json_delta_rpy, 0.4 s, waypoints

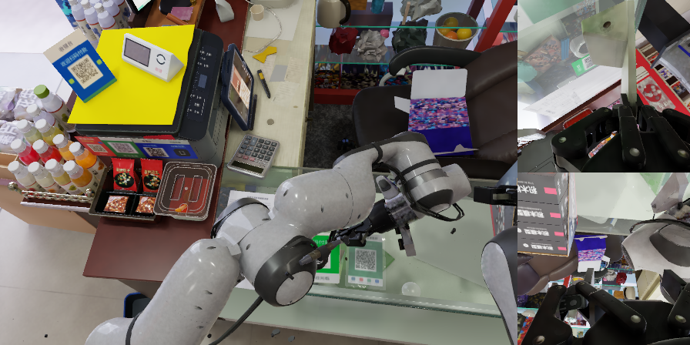R 349 -362 385, 49 -2 -87, 2 100 -2, 89. L 347 -58 101, -28 82 -50, -83 6 56, 10. Camera 4 8 1104, 47 12 -87, 6 -99 -11

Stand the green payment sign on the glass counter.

{"left": {"position": {"x": -1.4, "y": -4.1, "z": -8.7}, "rotation": {"roll": -1.2, "pitch": -0.4, "yaw": 0.5}, "grip": 0.55}}
